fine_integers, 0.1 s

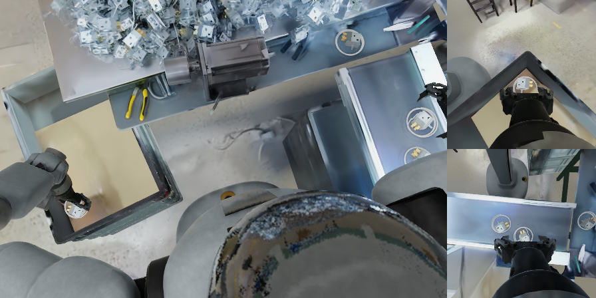R 148 -545 29, -5 3 -100, 100 5 -5, 101. L 252 515 -307, -29 18 -94, 56 83 -2, 85. Camera 85 35 910, 17 -5 -98, -30 -95 0
14819,-54485,2858,-21251,-22312,179,10126,25158,51511,-30742,-8309,-26710,-1240,8469

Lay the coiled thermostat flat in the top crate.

14558,-56150,231,-21163,-23006,54,10152,24794,53066,-34450,-8117,-26685,-1497,6690
